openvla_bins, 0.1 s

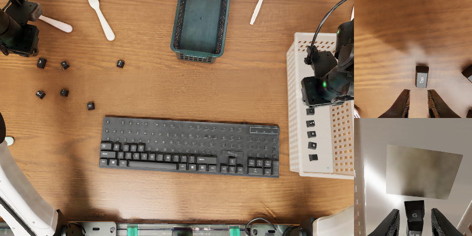R 335 -45 712, 2 23 97, 99 -13 1, 30. L -365 -167 715, -1 17 99, 98 20 -2, 19. Camera 719, -2 -21 -98

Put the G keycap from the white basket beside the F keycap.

128 128 128 128 128 128 85 128 129 128 128 128 127 48
